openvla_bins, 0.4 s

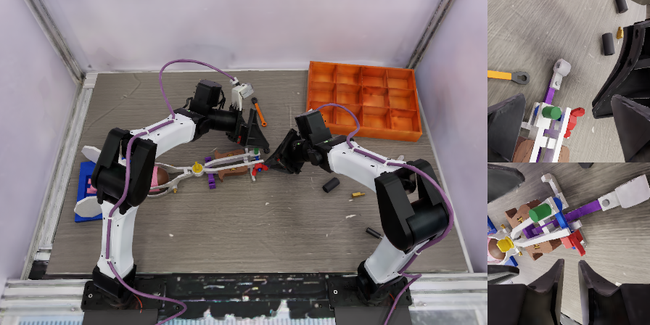R 77 1 1013, -49 1 87, 71 59 39, 16. L 42 -66 1026, 91 10 41, 37 27 -89, 89. Camera 962, -2 -49 -87

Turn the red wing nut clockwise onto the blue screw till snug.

128 128 129 128 128 128 38 128 128 128 128 128 128 255
